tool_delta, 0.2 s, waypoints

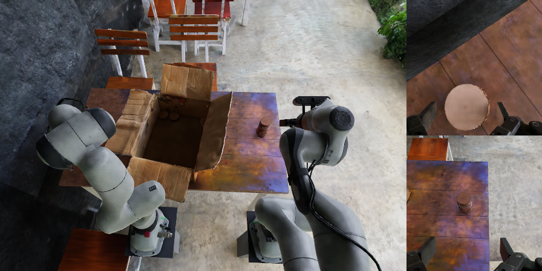R 383 843 527, 3 87 50, 100 -3 -2, 87. L -662 1168 607, -24 96 17, 60 1 80, 83. Camera 1242, 0 87 49, 100 0 0

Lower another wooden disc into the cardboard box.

L502500500499501502501
